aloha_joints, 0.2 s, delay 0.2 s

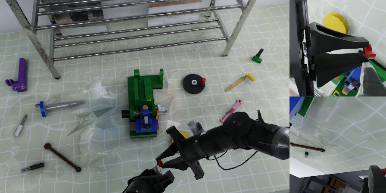R joints 30 96 -45 70 42 32, 213 -9 80, -7 73 -68, -83 -42 -36, 17. L joints -71 76 -37 55 29 43, 179 26 117, 53 -40 -75, -17 81 -55, 23. Camera 92 59 676, 47 -7 -88, -14 -99 0
[-1.243, 1.326, -0.643, 0.954, 0.508, 0.753, 0.23, 0.531, 1.670, -0.779, 1.230, 0.734, 0.557, 0.17]

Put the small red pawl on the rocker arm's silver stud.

[-1.202, 1.409, -0.649, 1.061, 0.439, 0.646, 0.22, 0.531, 1.670, -0.779, 1.230, 0.734, 0.558, 0.00]
